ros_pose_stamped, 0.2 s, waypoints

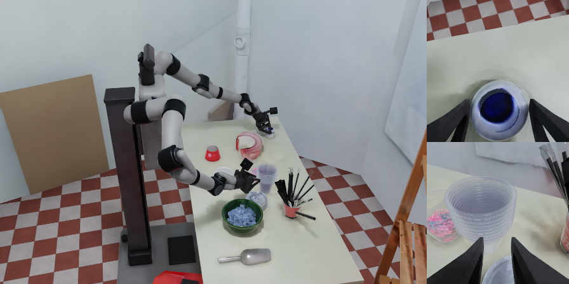R 430 -230 127, 85 43 -29, 45 -89 0, 27. L 628 301 37, 60 -12 -79, -20 -98 0, 59. Camera 63 -1591 1285, 11 82 -56, 99 -13 0
right_pose: {position: {x: 0.4297, y: -0.2298, z: 0.1272}, orientation: {x: -0.783, y: -0.186, z: -0.578, w: 0.136}}
right_gripper: {position: 0.0270}
left_pose: {position: {x: 0.6280, y: 0.3007, z: 0.0368}, orientation: {x: 0.942, y: -0.093, z: 0.322, w: 0.032}}
left_gripper: {position: 0.0589}

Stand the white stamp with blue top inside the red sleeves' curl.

right_pose: {position: {x: 0.4289, y: -0.2295, z: 0.1263}, orientation: {x: -0.781, y: -0.189, z: -0.578, w: 0.140}}
right_gripper: {position: 0.0265}
left_pose: {position: {x: 0.6237, y: 0.2908, z: 0.0493}, orientation: {x: 0.941, y: -0.096, z: 0.324, w: 0.032}}
left_gripper: {position: 0.0556}
